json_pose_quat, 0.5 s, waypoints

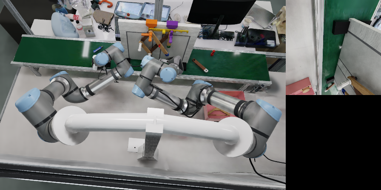R 570 -66 456, 67 64 -36, 42 -74 -53, 50, tips -34 97 205, -32 162 205, -24 122 123, -46 121 109, -64 115 91. L 664 352 285, 82 -42 -39, 4 72 -69, 34, tips 40 105 197, 36 154 199, 26 121 119, 47 120 105, 66 113 87. Camera -203 24 1623, 40 3 -92, 8 -100 0
{"right": {"position": [0.570, -0.066, 0.456], "rotation": [0.356, -0.823, -0.068, -0.437], "gripper": 0.050, "thumb": [-0.034, 0.097, 0.205], "index": [-0.032, 0.162, 0.205], "middle": [-0.024, 0.122, 0.123], "ring": [-0.046, 0.121, 0.109], "little": [-0.064, 0.115, 0.091]}, "left": {"position": [0.664, 0.352, 0.285], "rotation": [0.438, -0.157, 0.817, -0.340], "gripper": 0.034, "thumb": [0.040, 0.105, 0.197], "index": [0.036, 0.154, 0.199], "middle": [0.026, 0.121, 0.119], "ring": [0.047, 0.120, 0.105], "little": [0.066, 0.113, 0.087]}}

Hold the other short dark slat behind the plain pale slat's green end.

{"right": {"position": [0.601, -0.204, 0.376], "rotation": [0.244, -0.876, -0.169, -0.380], "gripper": 0.058, "thumb": [-0.034, 0.098, 0.205]}, "left": {"position": [0.680, 0.488, 0.253], "rotation": [0.379, 0.195, 0.898, -0.104], "gripper": 0.037, "thumb": [0.040, 0.107, 0.196], "index": [0.036, 0.153, 0.198]}}
